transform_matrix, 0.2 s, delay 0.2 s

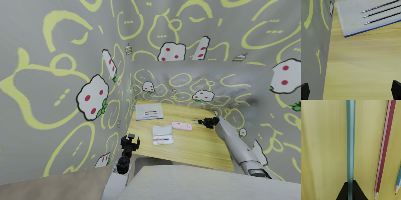R 462 -543 18, 21 -3 -98, 97 -15 21, 5. L 309 194 193, 80 -6 -59, -18 -97 -15, 89. Base. Camera 160 62 910, 58 -2 -82, -2 -100 1
right matrix: 0.149 0.967 0.208 0.462 0.989 -0.145 -0.035 -0.543 -0.003 0.210 -0.978 0.018; gripper: 0.005
left matrix: 0.566 -0.180 0.804 0.309 -0.230 -0.972 -0.056 0.194 0.792 -0.154 -0.591 0.193; gripper: 0.089
base: 0.000 0.000 0.000

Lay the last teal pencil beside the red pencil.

right matrix: 0.150 0.967 0.208 0.461 0.989 -0.146 -0.034 -0.541 -0.002 0.210 -0.978 0.018; gripper: 0.020
left matrix: 0.565 -0.179 0.805 0.309 -0.229 -0.972 -0.055 0.194 0.792 -0.153 -0.591 0.193
